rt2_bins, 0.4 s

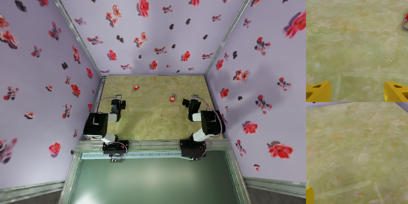R 369 -343 74, 87 -24 -44, -26 -96 0, 94. L 374 304 74, 87 9 -48, 7 -100 -7, 50. Camera -153 10 973, 49 0 -87, -2 -100 0

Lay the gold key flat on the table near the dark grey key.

0 128 128 128 128 128 128 0 116 94 129 124 153 124 130
